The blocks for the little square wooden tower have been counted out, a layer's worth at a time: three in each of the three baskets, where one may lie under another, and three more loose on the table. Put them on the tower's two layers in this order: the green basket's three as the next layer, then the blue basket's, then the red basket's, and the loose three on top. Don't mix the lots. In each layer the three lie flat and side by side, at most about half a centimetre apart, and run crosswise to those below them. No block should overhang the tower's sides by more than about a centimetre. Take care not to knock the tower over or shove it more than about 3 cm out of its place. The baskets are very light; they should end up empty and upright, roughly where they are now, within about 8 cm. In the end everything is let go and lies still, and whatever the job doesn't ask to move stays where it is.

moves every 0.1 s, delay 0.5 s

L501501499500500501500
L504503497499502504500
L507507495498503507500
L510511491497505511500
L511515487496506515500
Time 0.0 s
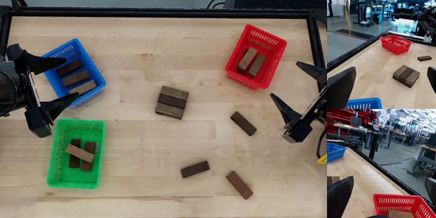C574 R563634308425505565563478574080 L456633307590513541542494410080

L512517484495507518500
L512519482495508520500
L510520479495510522500
L507522477495510524500
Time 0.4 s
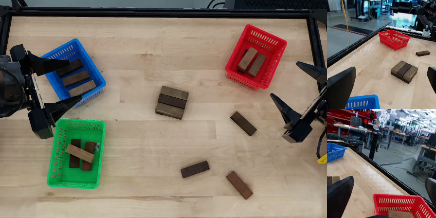C574 R563634308425505565563478574080 L458635305590520538540495408080

L504522475496510525500
L501521474496510526500
L498519474497511526500
L495517474497511526500
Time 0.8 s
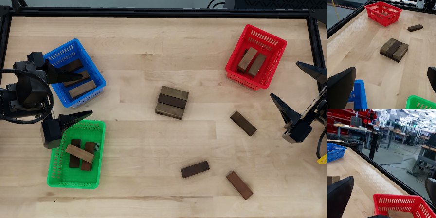C574 R563634308425505565563478574080 L462642299585545527532498405080

L492516474498510525500
L490513476499509524500
L488510479499508522500
L488507482499508519500
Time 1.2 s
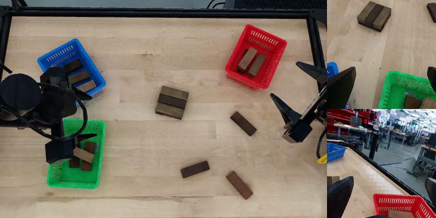C574 R563634308425505565563478574080 L464650289567573513518500402080

L489505485500507517500
L491504488500505514500
L493503491500504510500
L496501495500502506500
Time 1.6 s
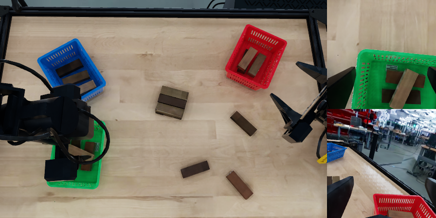C574 R563634308425505565563478574080 L461656279540592503504502400080

L497501498500501503500
hold
hold
hold
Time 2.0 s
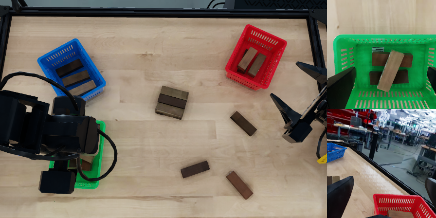C574 R563634308425505565563478574080 L457658273519598500495501400080

hold
hold
hold
L498506501498507499460
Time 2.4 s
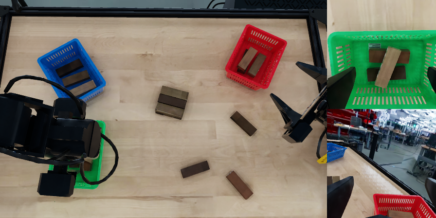C574 R563634308425505565563478574080 L456658272515599500493501400080

L496512502496514498460
L495516503495518498469
L495515503494519497489
L495516502495516498500
L496517501496514498500
L498517501498507499500
L499516501
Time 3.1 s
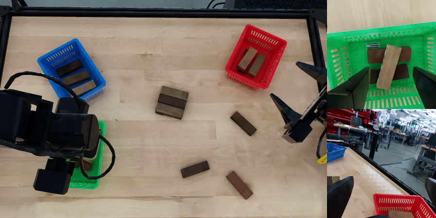C574 R563634308425505565563478574080 L455660273516599495484498401048

L500508500499500500474
L500502500500500500474
L500500500500500500484
L501500500500499500490
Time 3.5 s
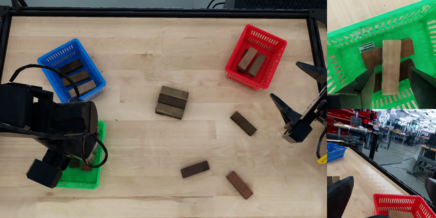C574 R563634308425505565563478574080 L453668274517597484461492408037

L500500500500500500490
L501500500500500500490
L500494500
L500488500
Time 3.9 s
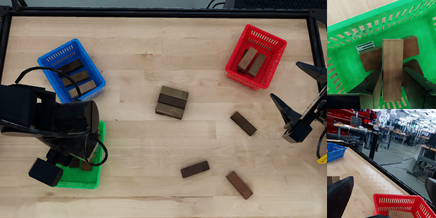C574 R563634308425505565563478574080 L453671274517597483460491409022

L500478500
L500472500
L504469501500497500490
L507470503500494500490
L516481508500488499490
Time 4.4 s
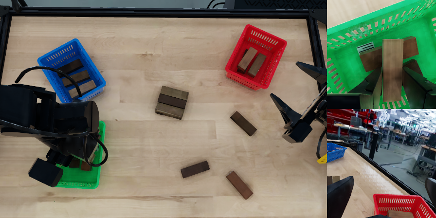C574 R563634308425505565563478574080 L453669274516597483460491409022

L522493511501483500490
L525500513501480500490
L526499513501480500490
L526500513500480500490
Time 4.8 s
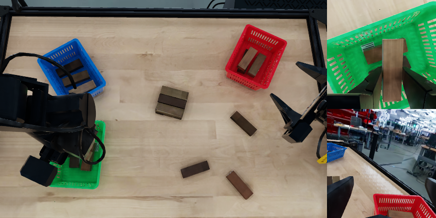C574 R563634308425505565563478574080 L454659274516597484462491408022

L526499512501480500490
L525500512501480501490
L526499513500480500490
L526499513500480500490
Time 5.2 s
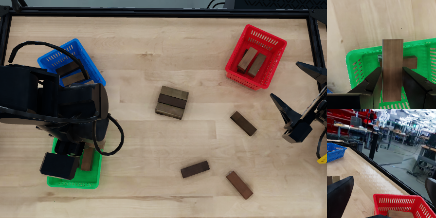C574 R563634308425505565563478574080 L461656278519597488481492402022

L525500512501480500490
L526499513501479500490
L525500513500480500490
L525500512500480500490
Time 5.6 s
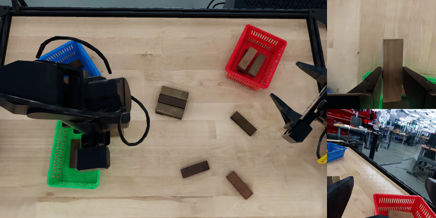C574 R563634308425505565563478574080 L472656283521598496512493401022

L525500512501480500490
L526501512501480500490
L525502513501480500490
L525504513500480500490
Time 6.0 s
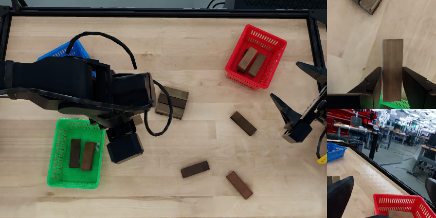C574 R563634308425505565563478574080 L483656289521598503539494408022

L525505513500480501490
L525504512500480501490
L524503512501480500490
L514502508501488500490
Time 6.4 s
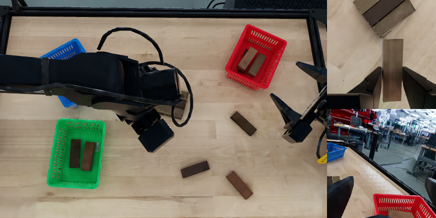C574 R563634308425505565563478574080 L493657294519598510563495422022

L513502506500490500490
L514502507500489500490
L515502507500488500490
L509502505500492500490
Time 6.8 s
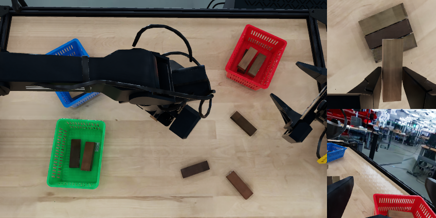C574 R563634308425505565563478574080 L502659299514598515582497443022

L508500503501494499490
L507501504501494498490
L507502503500494498490
L506501503500496499490
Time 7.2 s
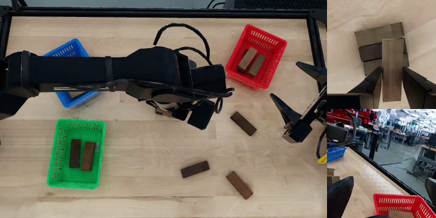C574 R563634308425505565563478574080 L508661302511598518590497457022

L505501502500496499490
L505500503500496499490
L505500502500496499490
L505500502501496499490
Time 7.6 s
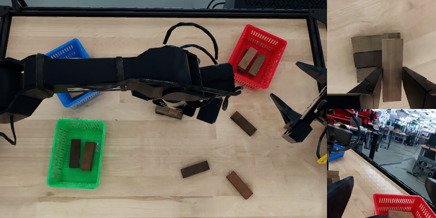C574 R563634308425505565563478574080 L511661304511597520594497465022

L502501501
L501500501
hold
hold
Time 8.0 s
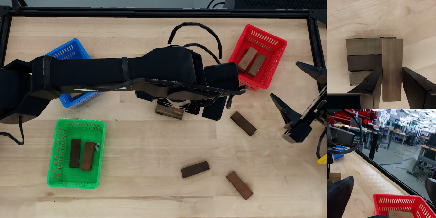C574 R563634308425505565563478574080 L513662305511597520595495470022

hold
hold
L499505500497500499490
L497512501495500498490
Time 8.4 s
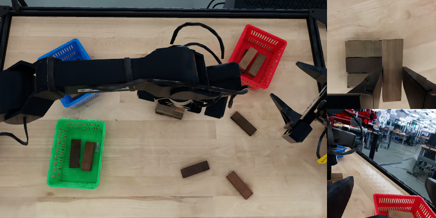C574 R563634308425505565563478574080 L514662305511597521596495474022

L498514501497500499490
L499512501
L501508500
L500508501
L500504501500500500514
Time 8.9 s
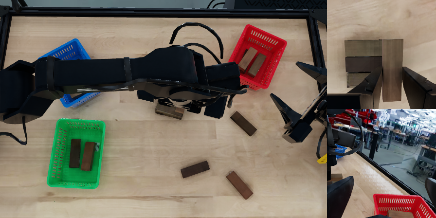C574 R563634308425505565563478574080 L514663305512597519596494474022

L500502500500500500506
hold
hold
hold
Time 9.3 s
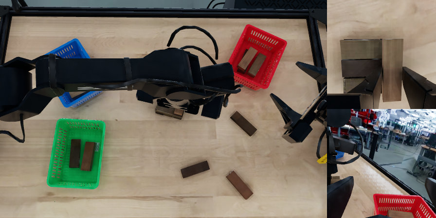C574 R563634308425505565563478574080 L513668305512598518596493474022

hold
hold
L499492500
L499483500
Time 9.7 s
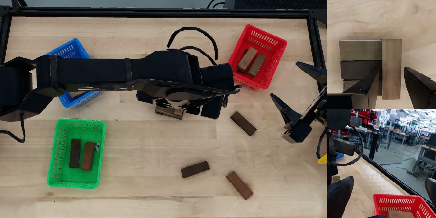C574 R563634308425505565563478574080 L513669306512598518596493474028

L492481496500505500500
L484485491500511501500
L478493487500516502540
L475496485500518502540
L474497485500519502539
L474497485501519503520
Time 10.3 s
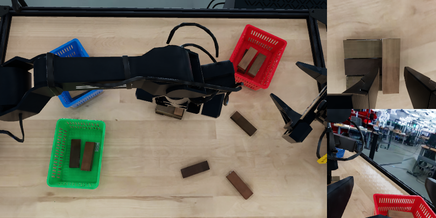C574 R563634308425505565563478574080 L513665305512598518596493473028

L474497485501519502508
L473498484500519502500
L473498485500519502500
L474497485500519502500
